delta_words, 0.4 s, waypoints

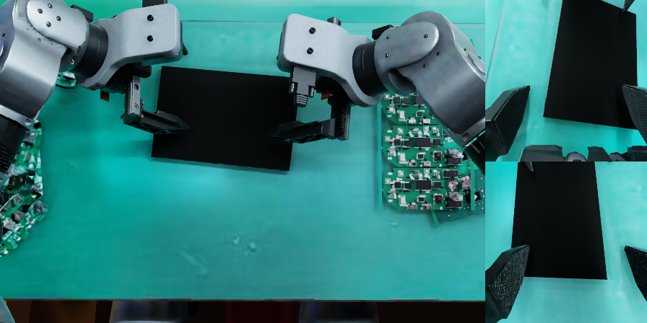R 48 666 109, -70 71 -8, 13 25 96, 82. L -55 668 118, 68 72 -17, 4 -26 -96, 82. Camera 694, 1 100 6, 100 -1 0

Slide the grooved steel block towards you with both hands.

R down 7 near 21 ccw 1 tipright 1 L left 5 down 7 near 22 tipleft 1
